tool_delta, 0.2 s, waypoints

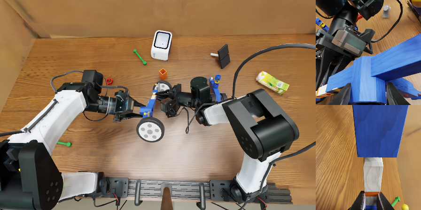R -30 643 309, -93 25 29, -3 -80 59, 13. L -86 564 213, 91 42 -2, -8 14 -99, 33. Camera 748, -4 92 38, 100 5 0

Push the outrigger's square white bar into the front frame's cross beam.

R505503494499498499487 L500500500500500500479
